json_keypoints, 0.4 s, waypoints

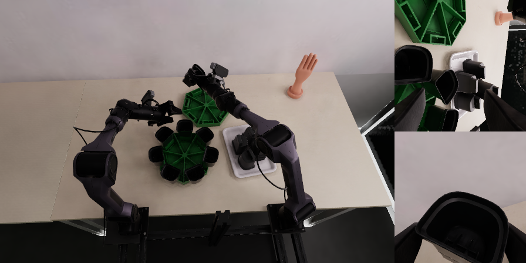R 555 37 242, 84 49 -24, 21 -70 -69, 80. L 371 134 203, 29 -75 -60, 6 -61 79, 62. Camera -178 41 1010, 50 0 -86, -1 -100 -1
{"right": {"points": [453.9, -21.9, 270.6, 544.2, 71.4, 276.0, 564.9, 2.1, 207.5]}, "left": {"points": [335.5, 223.1, 274.5, 373.3, 108.7, 235.1, 368.3, 158.4, 170.6]}}

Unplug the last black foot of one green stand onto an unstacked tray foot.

{"right": {"points": [393.9, -16.1, 244.4, 492.3, 60.2, 266.6, 500.9, 28.3, 193.6]}, "left": {"points": [273.3, 247.3, 314.1, 333.2, 138.2, 289.9, 308.1, 170.8, 219.2]}}
